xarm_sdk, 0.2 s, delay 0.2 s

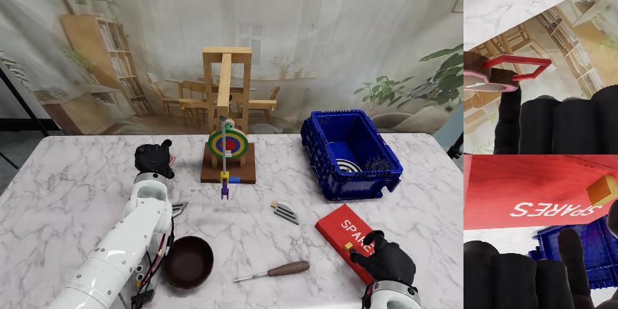R 347 -349 70, 66 40 -64, -52 85 0, 32, tips -19 -136 198, -6 -171 192, -30 -138 94, -13 -137 83, 2 -129 80. L 607 207 113, 52 1 -86, 80 34 49, 56, tips -50 131 192, -37 194 188, -29 139 86, -18 136 76, 1 131 70. Camera 84 -15 708, 68 0 -73, 0 -100 0
right.set_servo_cartesian([346.6, -349.2, 70.5, -179.7, 50.1, -148.3])
right.set_gripper_position(295)
right.move_thumb(-18.9, -135.7, 198.4)
right.move_index(-6.4, -170.8, 192.3)
right.move_middle(-29.8, -137.6, 94.5)
right.move_ring(-13.3, -136.7, 82.7)
right.move_little(1.8, -128.5, 80.1)
left.set_servo_cartesian([607.4, 207.0, 113.4, 150.2, 9.7, 107.4])
left.set_gripper_position(503)
left.move_thumb(-50.2, 130.8, 192.1)
left.move_index(-36.8, 193.7, 188.2)
left.move_middle(-29.0, 139.2, 85.7)
left.move_ring(-18.0, 136.2, 75.8)
left.move_little(0.9, 130.6, 69.7)

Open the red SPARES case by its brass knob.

right.set_servo_cartesian([346.5, -349.1, 70.2, -179.6, 50.1, -148.2])
right.set_gripper_position(322)
right.move_thumb(-18.4, -135.9, 198.3)
right.move_index(-6.1, -170.2, 192.0)
left.set_servo_cartesian([610.1, 183.3, 158.0, 142.2, -10.2, 86.3])
left.set_gripper_position(115)
left.move_thumb(-50.3, 130.8, 192.1)
left.move_index(-36.9, 193.8, 188.2)
